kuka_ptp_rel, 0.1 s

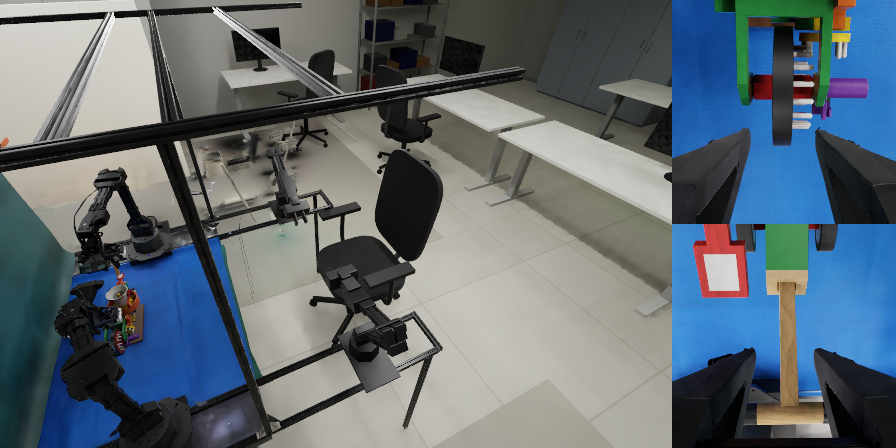R joints -13 0 7 -3 90 -13, 86 -153 224, 1 -14 -99, 100 -2 2, 31. L joints 19 -11 24 -6 56 24, 99 130 200, -1 -26 -96, -100 3 0, 34. Camera -346 1033 1182, -32 -70 -63, -91 42 0

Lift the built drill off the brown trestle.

R: PTP_REL {A1 0.43, A2 -0.27, A3 -0.70, A4 0.69, A5 -2.23, A6 0.28}
R: GRIP(38.4)
L: GRIP(35.0)
